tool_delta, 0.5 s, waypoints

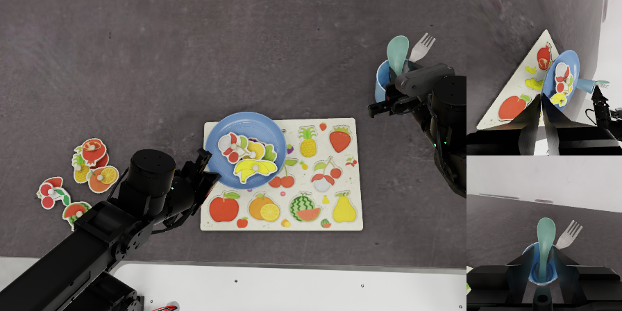R 199 745 412, -23 40 89, 97 0 24, 32. L -135 779 237, 50 72 48, 53 -69 50, 4. Camera 842, -12 93 34, 99 13 0

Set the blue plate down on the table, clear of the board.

R492485434525501488487 L590457464501523476496
